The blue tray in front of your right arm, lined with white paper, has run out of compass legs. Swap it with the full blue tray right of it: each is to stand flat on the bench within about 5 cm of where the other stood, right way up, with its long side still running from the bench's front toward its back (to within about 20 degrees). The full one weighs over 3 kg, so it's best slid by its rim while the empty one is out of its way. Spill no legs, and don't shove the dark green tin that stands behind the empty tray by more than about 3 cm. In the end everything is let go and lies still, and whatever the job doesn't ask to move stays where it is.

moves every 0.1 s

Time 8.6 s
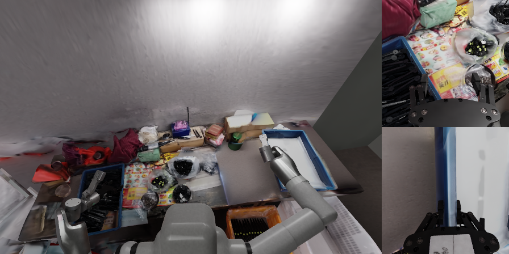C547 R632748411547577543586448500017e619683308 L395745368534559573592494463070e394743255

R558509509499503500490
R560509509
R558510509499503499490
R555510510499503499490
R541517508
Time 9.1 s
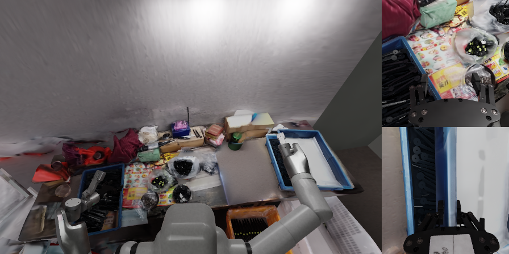C547 R659753416548578541586448497017e617684312 L395745368534559573592494463070e394743255

R531522505
R514526501
R505524499
R500519499
R500514500e501510501
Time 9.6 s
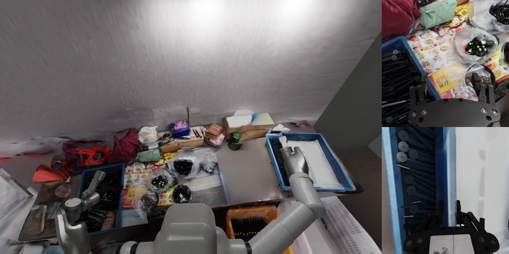C547 R665762416550577540585447497017e615688316 L395745368534559573592494463070e394743255

R499509500e501508500
R499507498
R499505497
R499505498
R500505498
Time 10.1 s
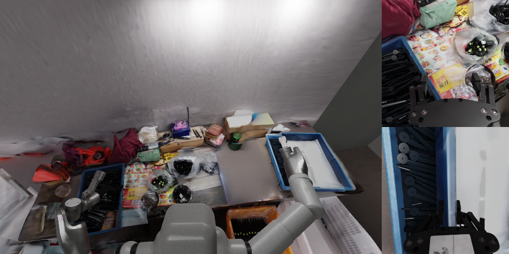C547 R665763417549577540585447497017e615690316 L395745368534559573592494463070e394743255

R500505497
R499504498
R499503498
R499503499
R500502499
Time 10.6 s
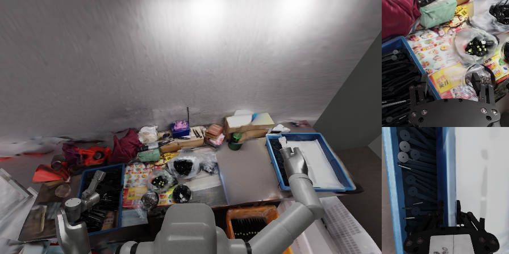C547 R665764416549577540585448497017e616690316 L395745368534559573592494463070e394743255

hold
hold
hold
R500500500500500499527
R500500500500500499527
R500500500500500500523
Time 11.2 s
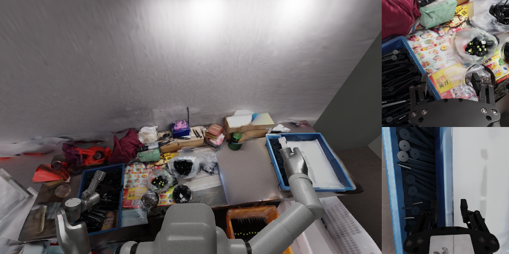C547 R665764416549577540585447497039e616690316 L395745368534559573592494463070e394743255

R500500500500500500507
hold
hold
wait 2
R494490500
R488481500501500500500
